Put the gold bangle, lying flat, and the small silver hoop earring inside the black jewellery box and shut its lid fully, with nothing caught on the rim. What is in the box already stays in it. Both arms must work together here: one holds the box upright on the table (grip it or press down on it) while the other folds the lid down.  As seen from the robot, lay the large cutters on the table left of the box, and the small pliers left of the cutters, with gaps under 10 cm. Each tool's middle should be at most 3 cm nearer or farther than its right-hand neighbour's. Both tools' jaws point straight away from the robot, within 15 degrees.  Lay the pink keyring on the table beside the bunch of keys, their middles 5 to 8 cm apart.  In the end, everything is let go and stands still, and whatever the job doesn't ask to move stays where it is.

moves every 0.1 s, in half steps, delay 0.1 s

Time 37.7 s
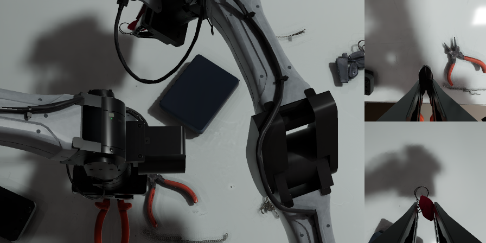C570 R484701368437577511519501598027 L477709301495600499600505499019

R501512498 L508478500500500492490
R501512496 L508478500500500494490
R501506496 L508478500500500494490
L508484502500500494490
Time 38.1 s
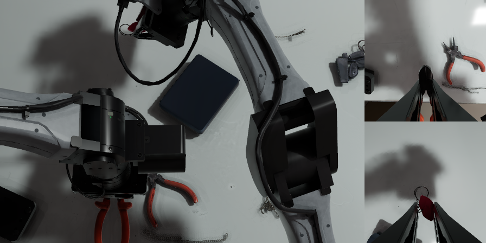C570 R484703368437577511519501598027 L477707301496600499600504499019

R501496498 L504492501
R501496498
R502496499
R502494499
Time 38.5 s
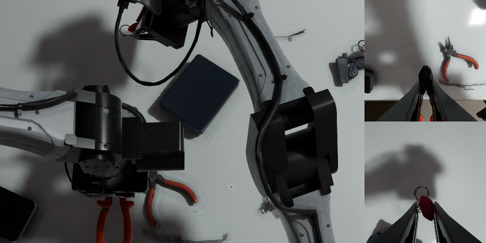C570 R484704368437577511519502598027 L478706301498600499600502499019

R500492500
R500492500
R500492500
R500492500
R500492500
R502492501
R502492501
R500492500
R500492500
R500492500
R502492501
R500492500
R500492500
R500492500
R500494500
R500496500
hold
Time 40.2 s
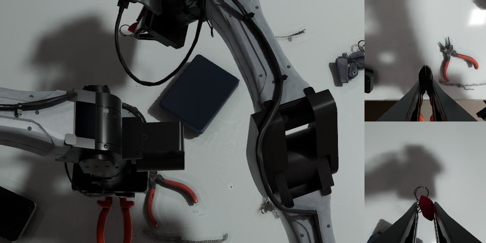C570 R484703368437577511519501598027 L478706301499600499600501499019

hold
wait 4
R524502503500520500490
R549504504500540500490
R594502505496578499490
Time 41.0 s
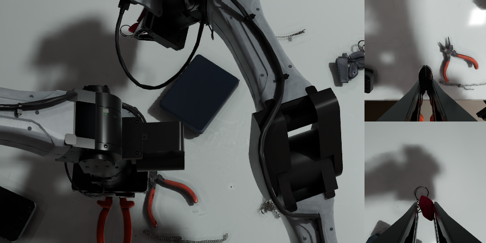C570 R485704368437576515522500597027 L478706301499600499600501499019

R630500512494610500490
R657508511487632500490
R666518512485642502490
R669528513485648502490 L502500530500504500490
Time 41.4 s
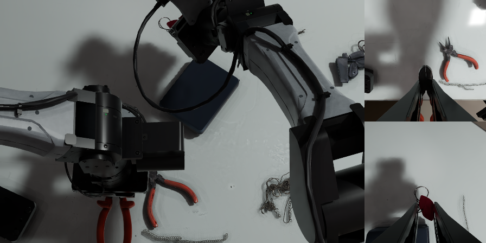C570 R506702368455575549573498569027 L478706301499600499600501499019

R673528516487652502490 L504500557500506500490
R678522518493654502490 L506502606502514501490
R682514519500656500490 L507506638501522502490
R685510516504656499490 L506510661501532502490
